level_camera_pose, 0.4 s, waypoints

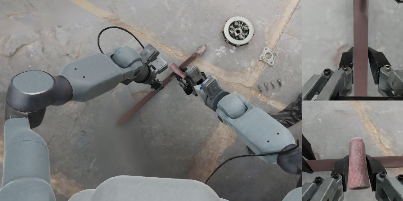R 96 1404 398, -52 62 59, 75 0 66, 26. L 32 1426 349, 36 93 -1, 65 -27 -71, 20. Camera 1442, 0 98 20, 100 0 0
R524851349448562559575500566026 L508857337536593499565473429020

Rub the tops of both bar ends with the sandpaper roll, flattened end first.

R520852345447562558574500567000 L507857337535594498565474429000
